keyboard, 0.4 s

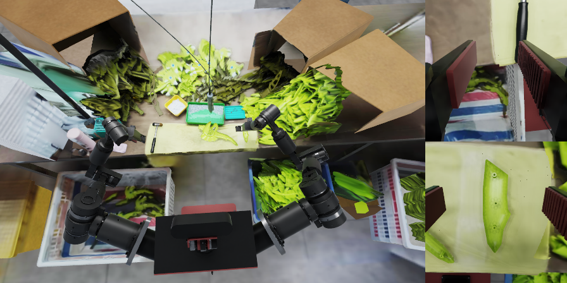R 203 1219 572, -3 94 34, 100 1 7, 85. L -416 1145 467, 1 98 18, 100 0 -8, 40. Camera 1279, 0 93 37, 100 0 0

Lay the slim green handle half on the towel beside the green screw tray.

R> a1 f21 w1 x30
